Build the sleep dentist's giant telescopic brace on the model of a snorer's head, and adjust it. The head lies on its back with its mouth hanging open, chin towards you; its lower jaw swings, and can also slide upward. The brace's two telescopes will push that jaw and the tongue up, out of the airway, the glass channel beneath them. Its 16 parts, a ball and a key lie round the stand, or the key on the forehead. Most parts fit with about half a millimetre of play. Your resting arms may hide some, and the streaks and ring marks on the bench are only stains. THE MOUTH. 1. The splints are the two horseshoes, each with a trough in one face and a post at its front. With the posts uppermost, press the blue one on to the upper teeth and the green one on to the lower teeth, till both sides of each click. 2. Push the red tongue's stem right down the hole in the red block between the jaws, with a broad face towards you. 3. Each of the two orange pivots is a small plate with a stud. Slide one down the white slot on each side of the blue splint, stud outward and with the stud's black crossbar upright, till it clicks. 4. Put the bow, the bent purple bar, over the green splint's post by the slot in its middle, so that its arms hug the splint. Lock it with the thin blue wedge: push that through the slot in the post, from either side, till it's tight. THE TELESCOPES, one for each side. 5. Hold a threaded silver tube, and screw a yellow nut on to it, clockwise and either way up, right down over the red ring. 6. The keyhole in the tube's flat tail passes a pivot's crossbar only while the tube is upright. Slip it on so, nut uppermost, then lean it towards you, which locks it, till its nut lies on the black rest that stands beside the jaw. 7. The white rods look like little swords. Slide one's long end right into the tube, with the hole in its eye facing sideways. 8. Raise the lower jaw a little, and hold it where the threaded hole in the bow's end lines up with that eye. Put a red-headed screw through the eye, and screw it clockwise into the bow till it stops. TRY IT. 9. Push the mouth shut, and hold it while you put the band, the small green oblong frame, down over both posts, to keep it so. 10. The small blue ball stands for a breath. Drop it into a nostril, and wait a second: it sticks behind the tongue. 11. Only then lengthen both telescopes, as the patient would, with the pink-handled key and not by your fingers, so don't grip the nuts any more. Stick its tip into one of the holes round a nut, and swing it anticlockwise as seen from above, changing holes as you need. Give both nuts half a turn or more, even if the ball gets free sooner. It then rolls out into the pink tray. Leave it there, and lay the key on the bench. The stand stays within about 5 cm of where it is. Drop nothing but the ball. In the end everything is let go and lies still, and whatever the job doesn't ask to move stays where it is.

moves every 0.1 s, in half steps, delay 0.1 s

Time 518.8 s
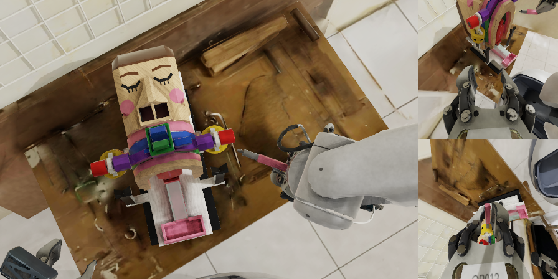C575 R532725297493597525463520409012e606626286 L451717266545542579587500451054e383627192

R487510504500506502490
R489510506500506502490
R489508506e496526497
R489508504500506500490e499530496
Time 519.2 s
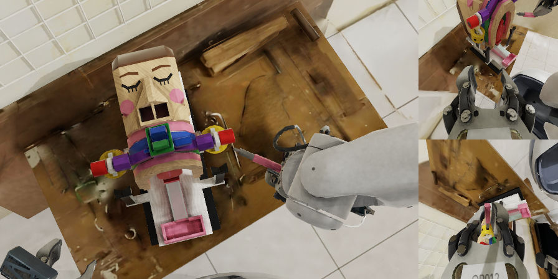C575 R530727298493597525461520410012e605629287 L451717266545542579587500451054e383627192

R492508501
R496504501
hold
hold
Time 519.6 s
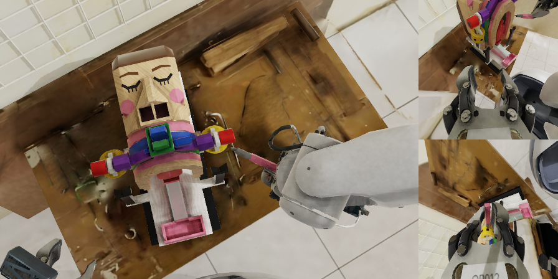C575 R529728298493597524459519411012e604632286 L451717266545542579587500451054e383627192

hold
R495498505
R488496508500498500490
R489496506
R487498504
R487498504
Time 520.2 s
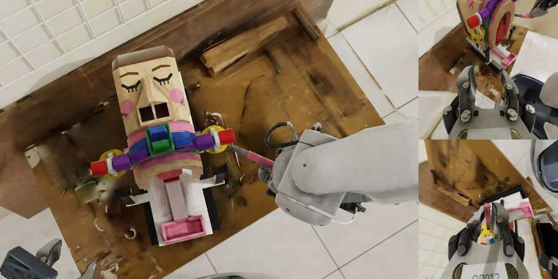C575 R528727299493597524460520411012e603632287 L451717266545542579587500451054e383627192

R487498504e496516499
R494498501e501516496
R496500499
hold
